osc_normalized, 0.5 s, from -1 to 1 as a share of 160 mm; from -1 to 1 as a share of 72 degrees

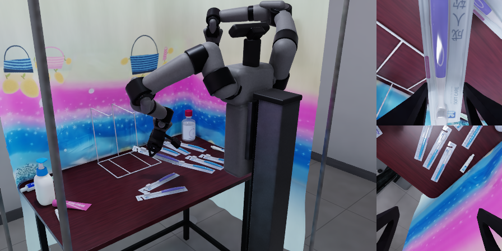R 361 -169 472, 4 0 -100, 67 -74 2, 89. L 417 143 128, 33 13 -93, -69 71 -15, 39. Camera -844 991 811, 72 -61 -34, -65 -76 0

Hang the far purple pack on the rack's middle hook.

[0.000, 0.000, 0.000, 0.000, 0.000, 0.000, -0.98, 0.019, 0.066, 0.523, 0.176, -0.269, -0.362, 0.23]
